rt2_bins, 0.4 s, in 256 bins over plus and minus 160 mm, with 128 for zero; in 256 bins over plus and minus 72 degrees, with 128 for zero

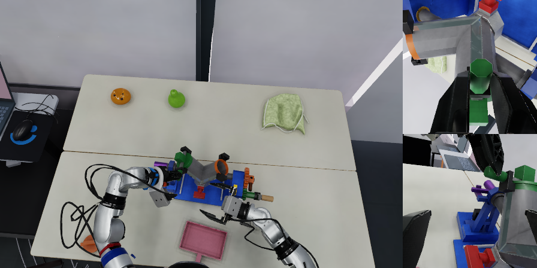R 291 -25 211, 34 93 -12, 92 -30 24, 81. L 355 74 214, 33 -61 -73, -1 77 -64, 15. Camera 39 -18 1109, 47 3 -88, 6 -100 0

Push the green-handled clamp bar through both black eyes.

0 128 128 128 128 128 128 0 128 129 129 127 128 128 162
